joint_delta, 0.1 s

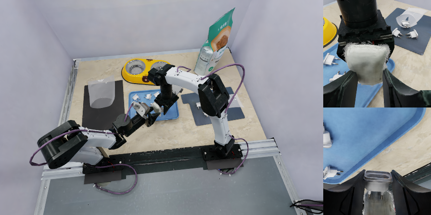R joints 43 118 97 -75 -5 88, 242 -22 83, -13 -1 -99, -72 -69 10, 39. L joints -55 77 11 65 -2 0, 212 15 140, 60 -80 -2, -80 -60 0, 34. Camera -190 12 889, 49 -3 -87, -10 -99 -2

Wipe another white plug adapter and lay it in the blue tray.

R503415485503501502461 L500499499501500501466
